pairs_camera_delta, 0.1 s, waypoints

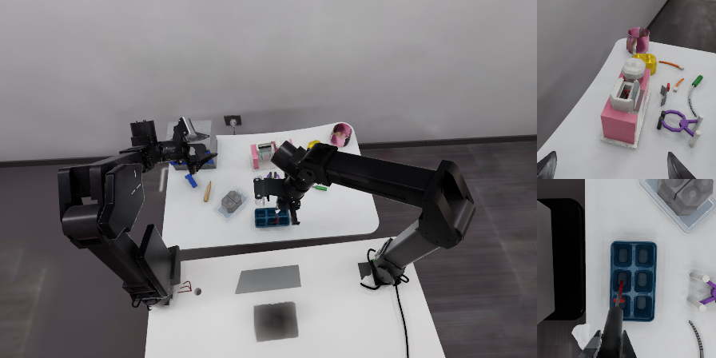R 32 70 818, -35 47 81, -10 -88 46, 11. L -175 -98 872, 85 -19 48, 42 80 -42, 67. Camera 931, -2 -46 -89

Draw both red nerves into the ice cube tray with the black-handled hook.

R: position x=+5 y=-3 z=+0 rotation rx=+0.5 ry=-4.3 rz=+1.7 grip=-11 | L: position x=+0 y=+0 z=+0 rotation rx=+0.3 ry=+0.1 rz=+0.3 grip=+1
